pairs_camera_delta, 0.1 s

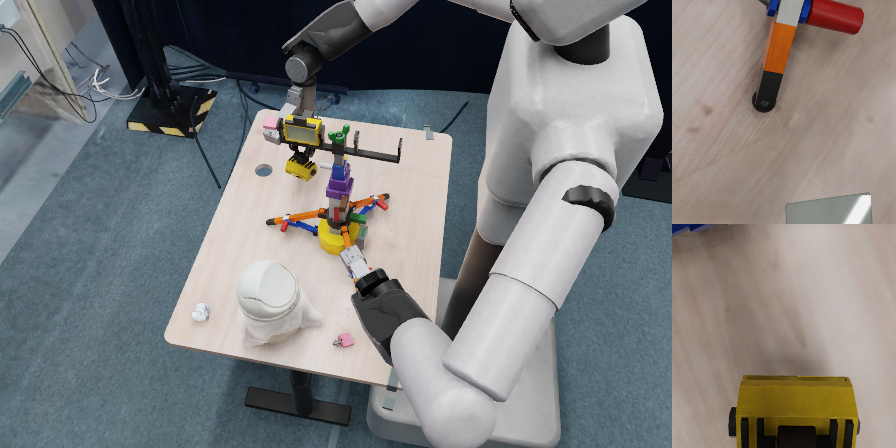R -90 -177 1390, -6 72 69, -85 -40 34, 22. L 115 235 1159, 14 44 89, 87 -48 10, 8. Camera 1121, 0 -60 -80

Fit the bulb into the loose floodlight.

R: position x=+12 y=-32 z=-14 rotation rx=-7.2 ry=-3.8 rz=+1.4 grip=-12 | L: position x=-2 y=-10 z=-10 rotation rx=+5.7 ry=+1.4 rz=-5.7 grip=-8
